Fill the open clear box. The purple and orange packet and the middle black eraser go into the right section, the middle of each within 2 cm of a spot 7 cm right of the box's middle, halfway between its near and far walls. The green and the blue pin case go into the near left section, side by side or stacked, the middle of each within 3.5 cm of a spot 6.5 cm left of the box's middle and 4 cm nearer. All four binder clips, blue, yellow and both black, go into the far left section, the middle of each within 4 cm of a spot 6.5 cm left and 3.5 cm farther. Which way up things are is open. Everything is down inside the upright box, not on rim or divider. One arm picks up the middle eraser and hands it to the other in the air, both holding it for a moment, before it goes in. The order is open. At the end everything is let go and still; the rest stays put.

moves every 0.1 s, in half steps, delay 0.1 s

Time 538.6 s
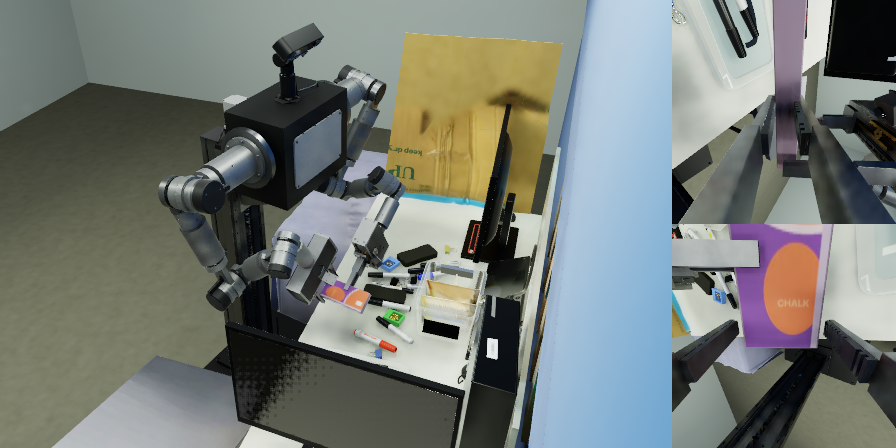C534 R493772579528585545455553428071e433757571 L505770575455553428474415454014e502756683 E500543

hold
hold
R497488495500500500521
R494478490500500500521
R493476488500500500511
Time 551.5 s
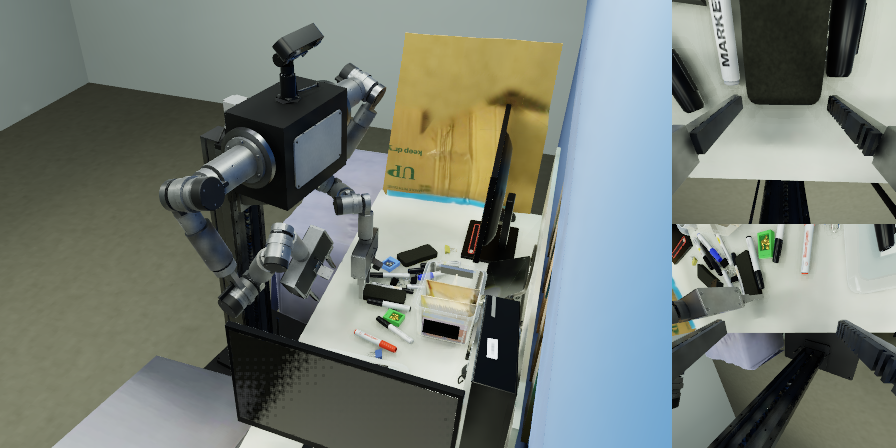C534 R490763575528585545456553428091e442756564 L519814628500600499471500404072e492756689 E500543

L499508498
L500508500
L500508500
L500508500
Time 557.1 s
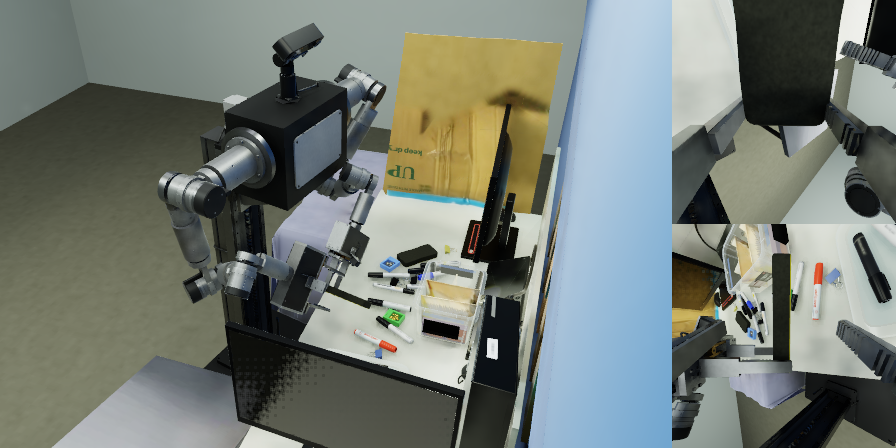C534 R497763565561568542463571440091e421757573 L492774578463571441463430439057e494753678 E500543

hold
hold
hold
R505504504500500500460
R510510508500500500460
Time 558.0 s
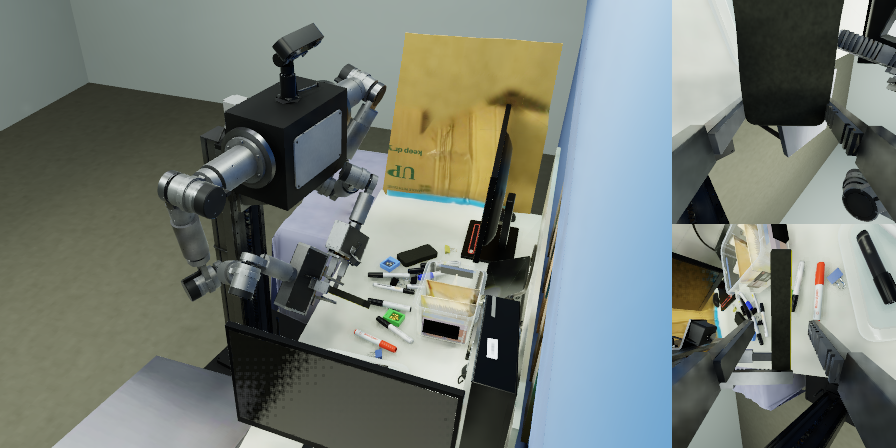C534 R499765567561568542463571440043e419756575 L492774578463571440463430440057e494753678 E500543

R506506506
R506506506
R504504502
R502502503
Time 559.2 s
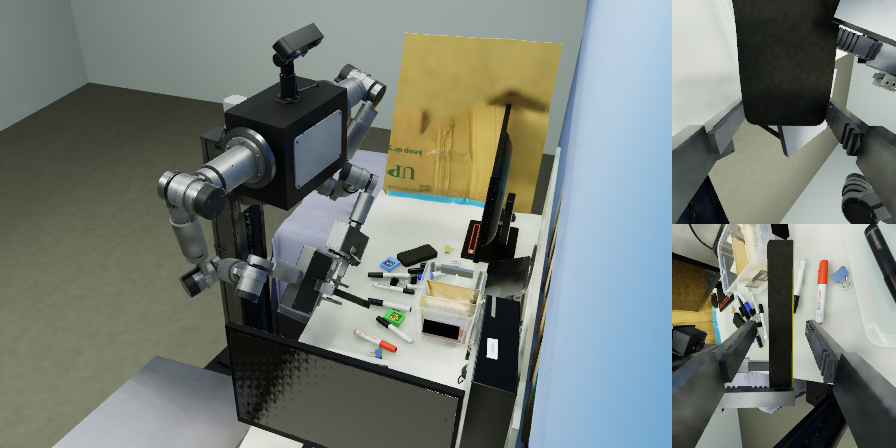C534 R502768569561568542463571440040e417755579 L492774578463571440463430440057e494753678 E500543

R505504504
R504502502
R500500500500500500460
R500500500500500500460
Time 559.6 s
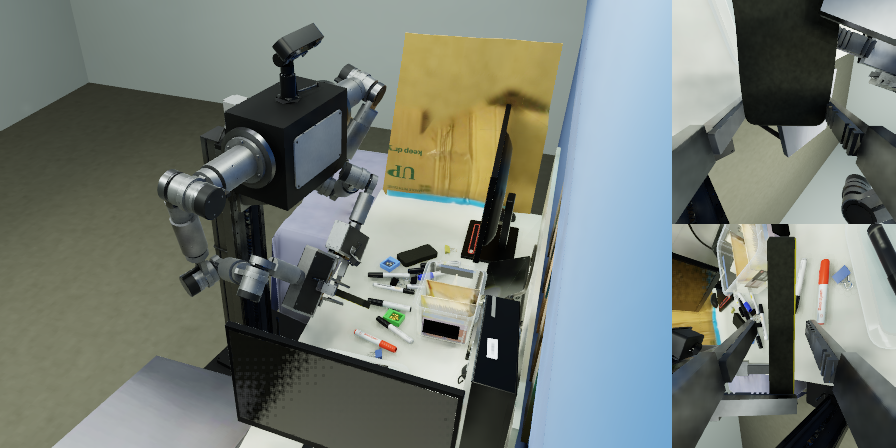C534 R503769570561568542463571440035e417755579 L492774578463571440463430440057e494753678 E500543

R500500500500500500471
R500500500500500500482
R500500500500500500484
R500500500500500500484
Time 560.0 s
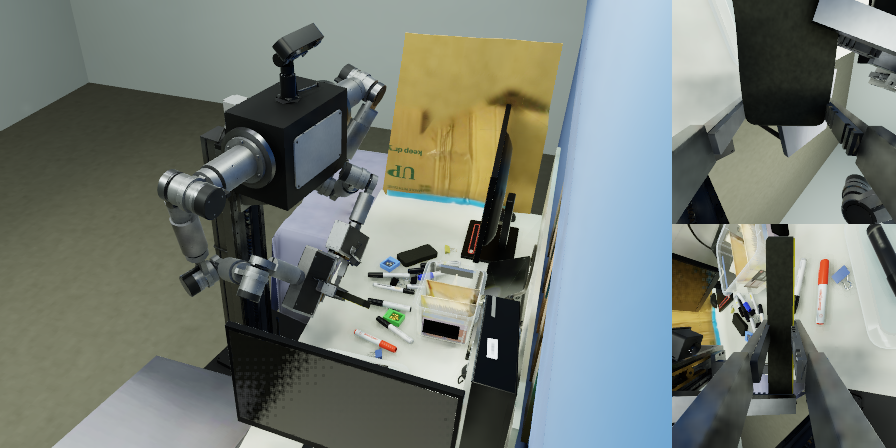C534 R503769570561568542462571440016e417755579 L492774578463571440463430439057e494753678 E500543

R500500500500500500484
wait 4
L500498500500500500516
L502498499500500500516
L500500500500500500512
hold
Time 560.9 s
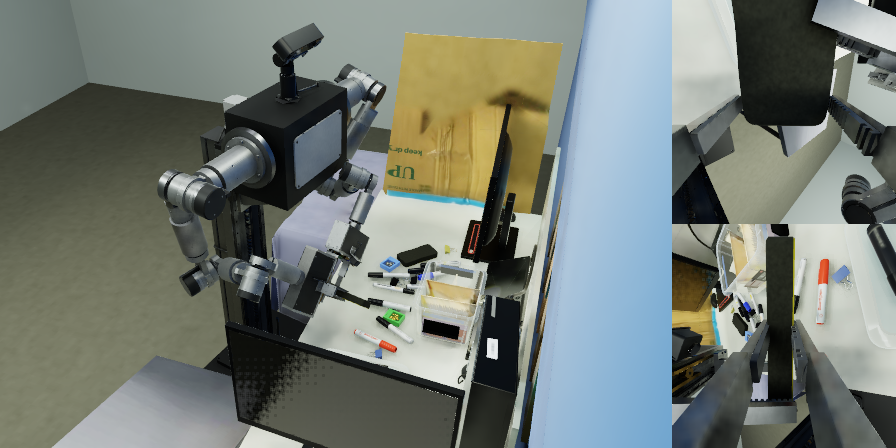C534 R503769570561568542462571440017e417755579 L492774578463571440463430439071e494753678 E500543

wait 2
L504492507
L508482514
L511480517
L511480517
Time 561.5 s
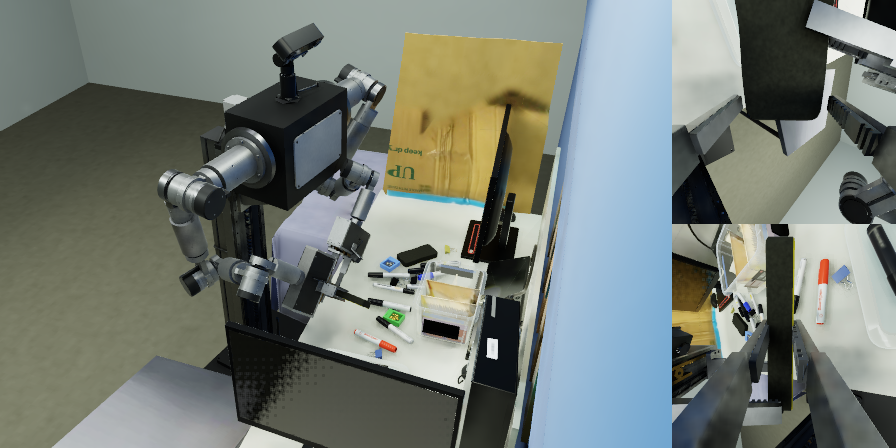C534 R503769570561568542462571440017e417755579 L493771579463571440463429440072e495753678 E500543

L511480517
L510480515
L508484514
L504492507
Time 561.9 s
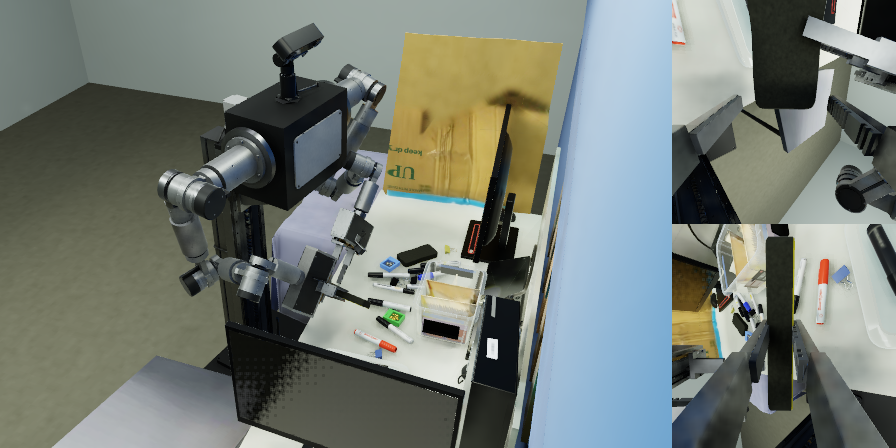C534 R503769570561568542462571440017e417755579 L496767583463571440463429440072e495753678 E500543

hold
hold
hold
L525518517506500491500e513504502
L590560562522500467500e541514510
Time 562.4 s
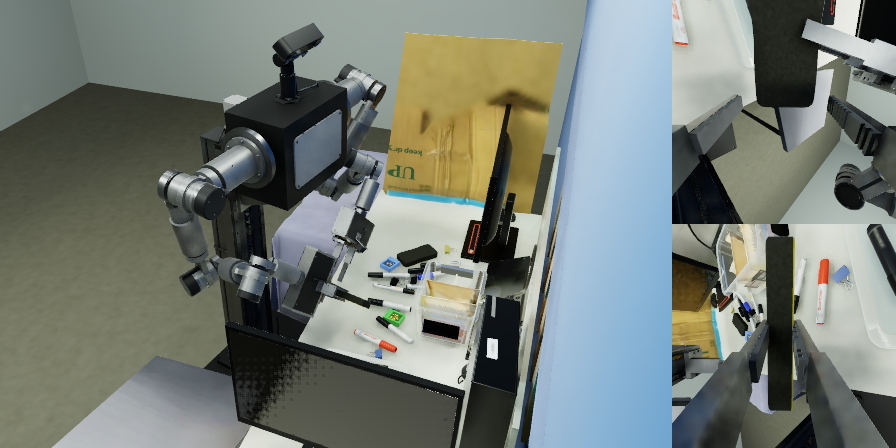C534 R503769570561568542462571440017e417755579 L497767584464572441462430439072e497754678 E500543

L667590617541498441500e574520517
L721580662554492431500e597522524
L732544680556486435500e605516524
L696504660547484447500e593506520
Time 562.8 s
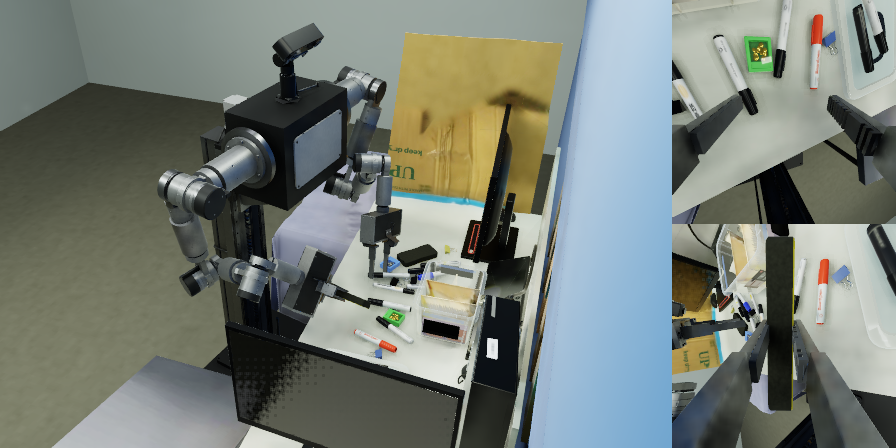C534 R503769570561568542462571440017e417755579 L534783612501595468444474421072e511757681 E500543

L620488606529486468500e562500513
L544492541511494488500e525500506
L509498506
hold
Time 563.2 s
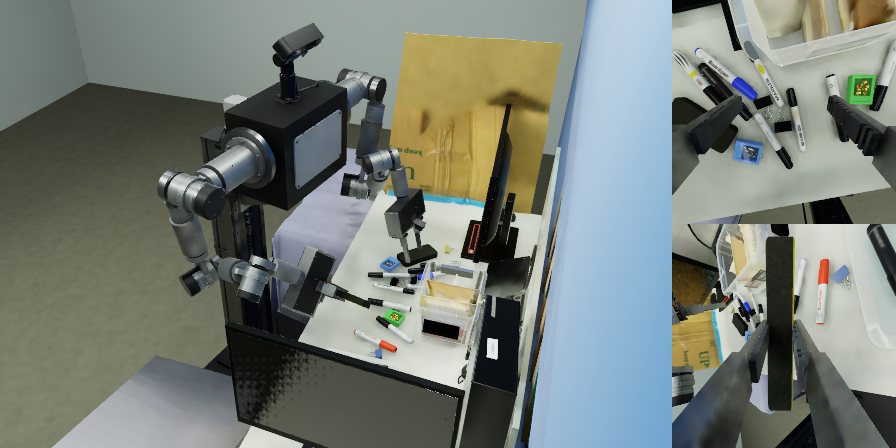C534 R503769570561568542463571440017e417755579 L556782631522597487448500415072e523758684 E500543

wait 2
R506500501e504500500
R519500504503498501490e517500497
R540500511506498499490e532502492
R560500517507496500490e546502488
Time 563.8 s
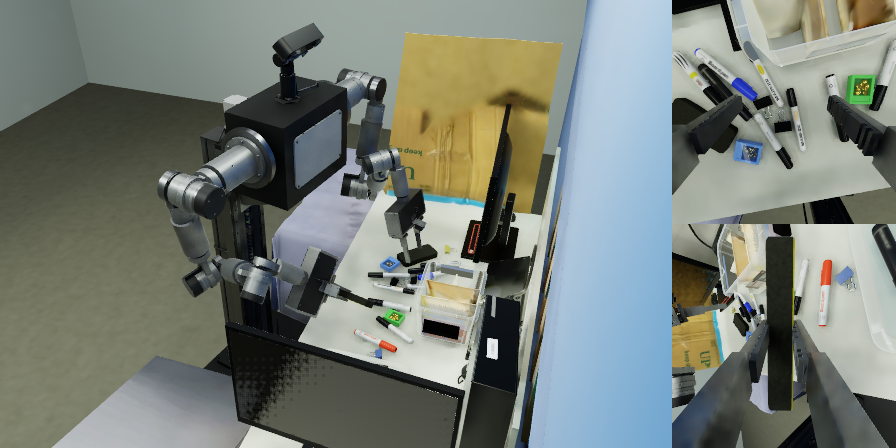C534 R506770571560567543463572441017e420755579 L556782631522597487448500415072e523758684 E500543

R575500522508494502490e567500482
R587498530507492503490e575496481
R595494540503488505490e587492477
R600490546499486506490e593484475
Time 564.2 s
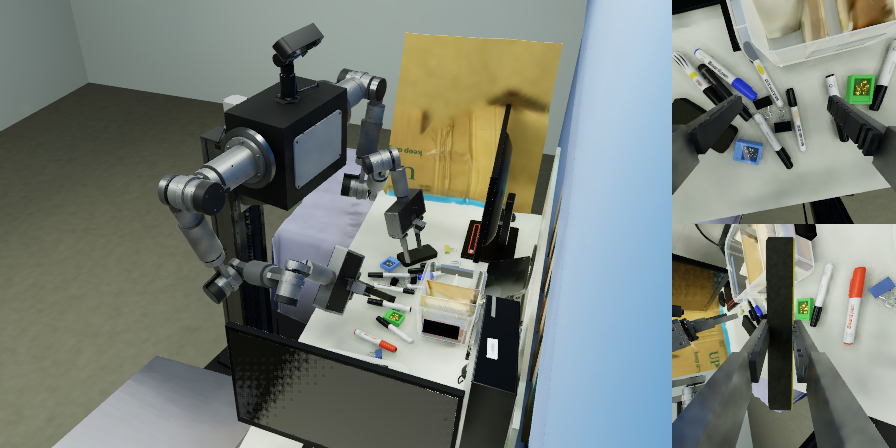C534 R522770577556566550465574443017e434755575 L556782631522597487448500415072e523758684 E500543

R599490549495484508490e596476476
R597492553489482509490e600466475
R593490550482482509490e598458476
R584492544476484510490e595450478
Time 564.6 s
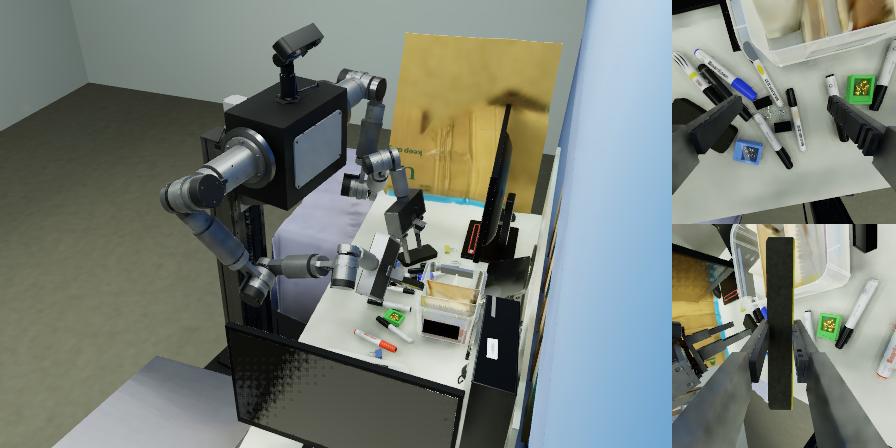C534 R543769588545572553467568434017e454749570 L556782631522597487448500415072e523758684 E500543

R575496533469486510490e591444479
R566498518463488509490e581440482
R560498502460490508490e574436487
R552498489459494507490e566436489
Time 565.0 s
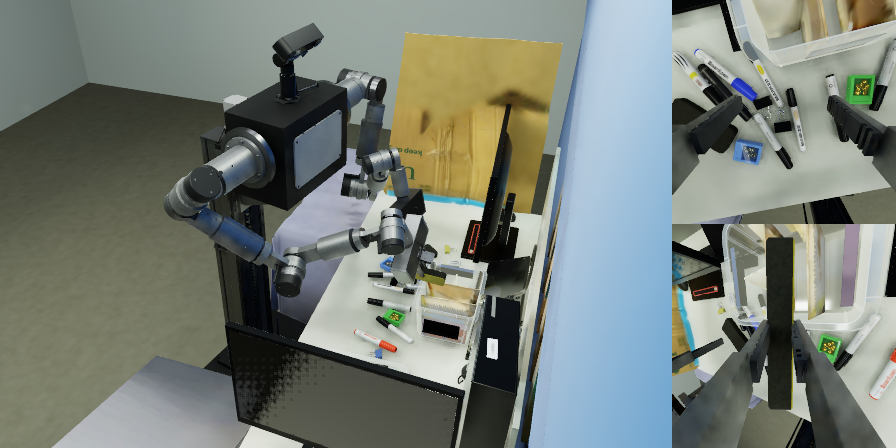C534 R559769594534587537470547417016e473738566 L556782631522597487448500415072e523758684 E500543

R546494476460498504490e554440492
R542492465462500503490e546442495
R533492463466502502490e537450498
R527488464471502499490e528460499
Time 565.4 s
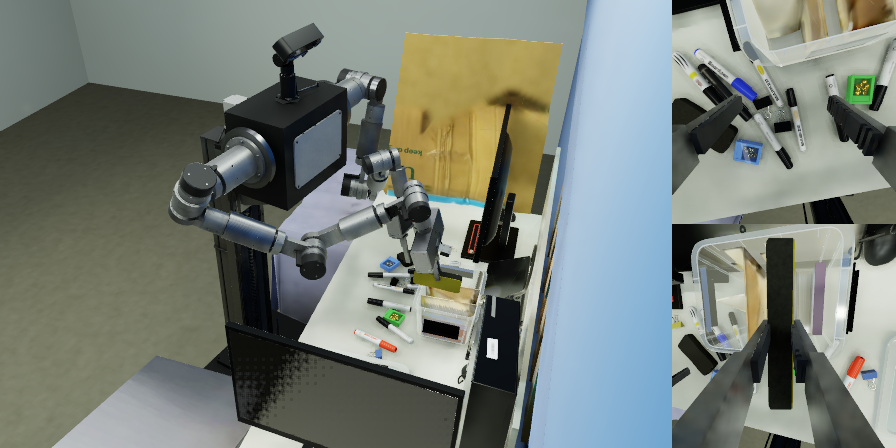C534 R568769588530595511470520407016e484726564 L556782631522597487448500415072e523758684 E500543

R520490471478502499490e519470500
R513494483488502500490e512480500
R506496494e504492500
hold
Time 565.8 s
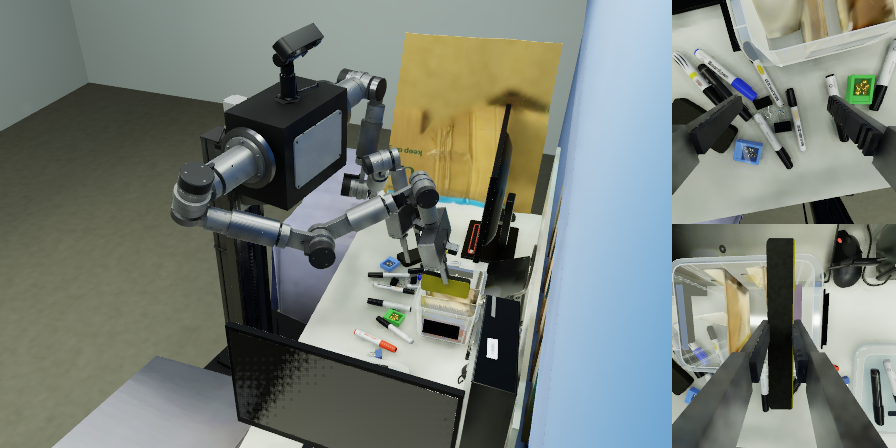C534 R572767583530595498469508405017e488720564 L556782631522597487448500415072e523758684 E500543

hold
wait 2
R504514502e498502501
R514552503e495508503
R519594504e492514503
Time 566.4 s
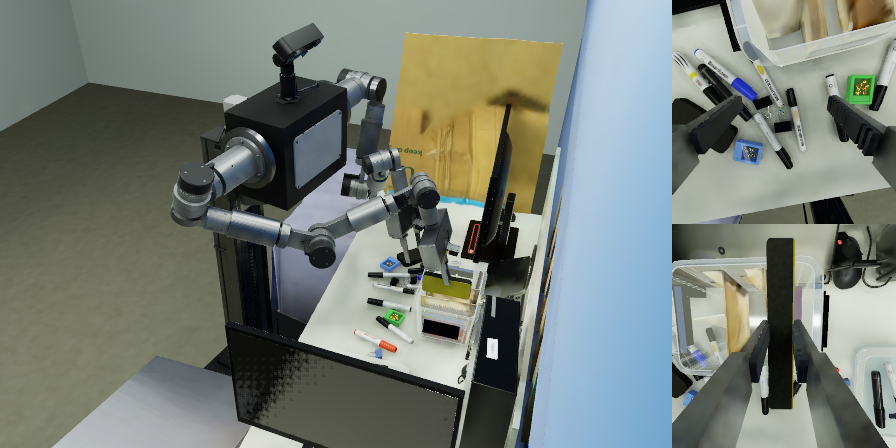C534 R573770583530595497469507405017e487720565 L556782631522597487448500415072e523758684 E500543

R515622505e489518505
R507628503e487518506
R499610503e490514504
R496570500e494508501
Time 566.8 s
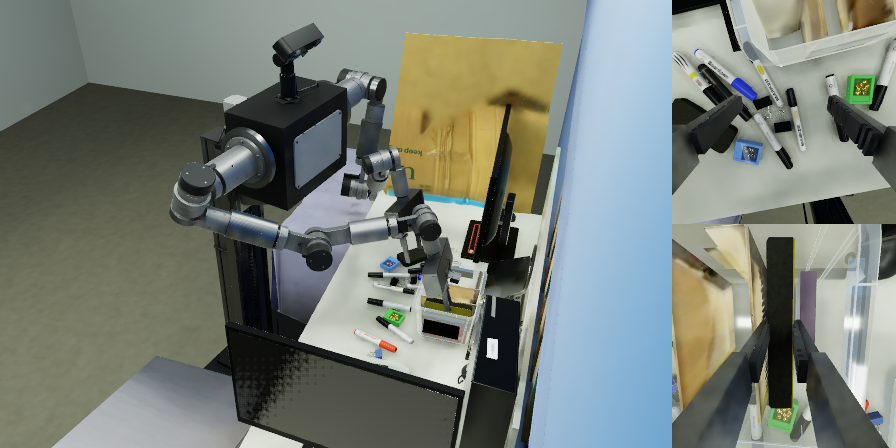C534 R575795584530595497469507405017e485723566 L556782631522597487448500415072e523758684 E500543

R497526499e498504501
hold
hold
hold
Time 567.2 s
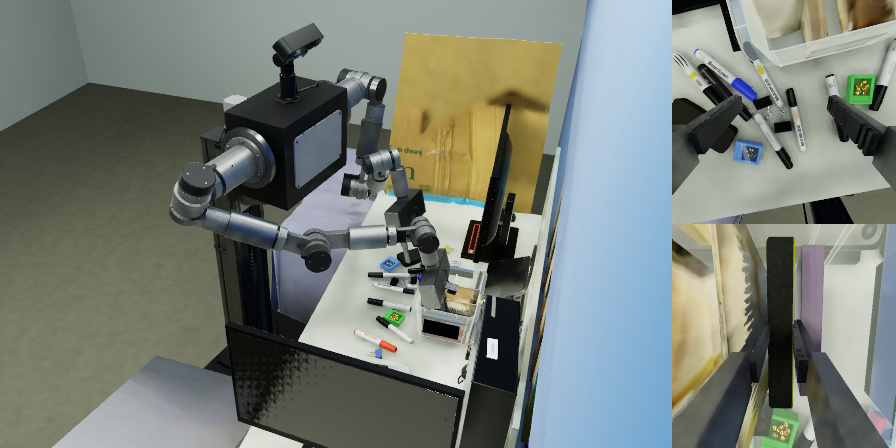C534 R575802584530595497469507405017e485725566 L556782631522597487448500415072e523758684 E500543

hold
R498500497500500500514
R497500492500500500508
R499500494
hold
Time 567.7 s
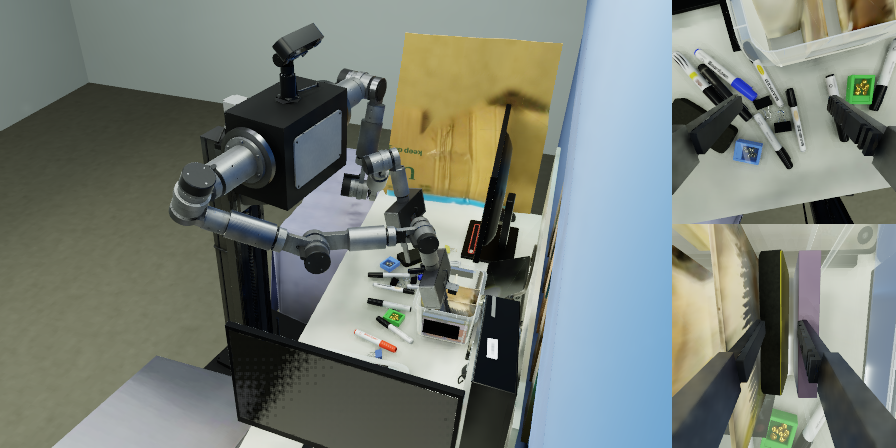C534 R575801584531595497469508405026e484725565 L556782631522597487448500415072e523758684 E500543

R496488500
R491476501
R493474500
R491474501
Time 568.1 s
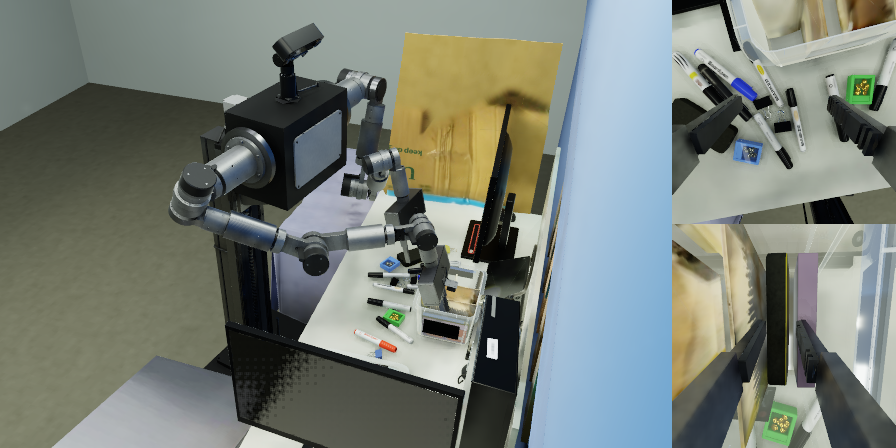C534 R574798584531595498469508405025e483726565 L556782631522597487448500415072e523758684 E500543

R491474501
R496484500
R494484499
R493476500
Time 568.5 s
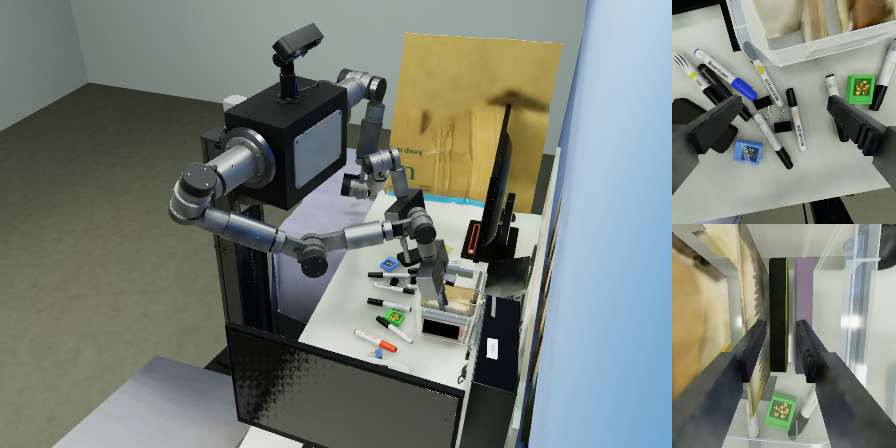C534 R573793584531595498469508405025e483728565 L556782631522597487448500415072e523758684 E500543

R491474501
R491474501
R491474501
R494484499
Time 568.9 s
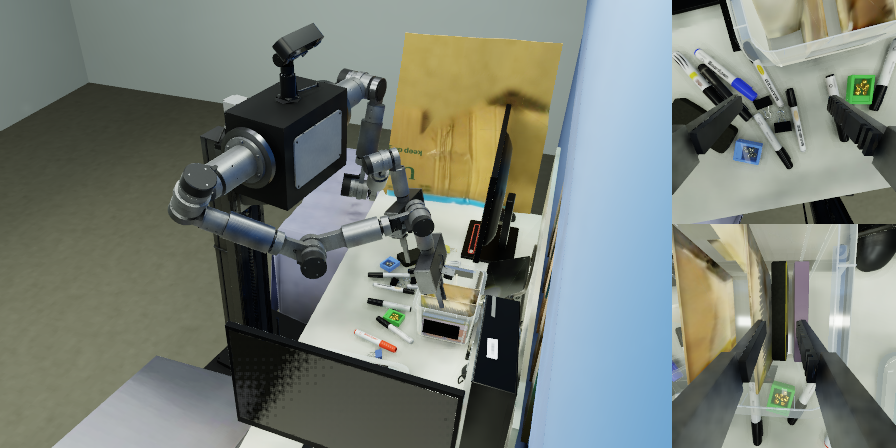C534 R571788584531595498469508405025e482728565 L556782631522597487448500415072e523758684 E500543

R494484499500500500540
R491476501500500500540
R491476501500500500540
R496488500500500500540
